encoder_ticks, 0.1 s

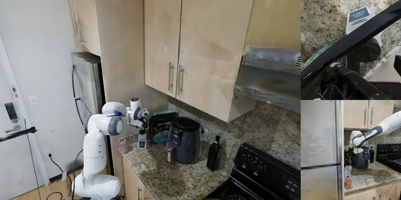R joints 48 12 -14 -108 1 137 7, 559 383 214, 24 12 -96, -44 90 0, 77. Camera -156 -664 1048, 57 72 -40, 79 -62 0
2598,2186,1887,815,2055,3603,2132,77

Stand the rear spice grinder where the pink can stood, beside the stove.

2591,2242,1889,827,2073,3648,2120,77
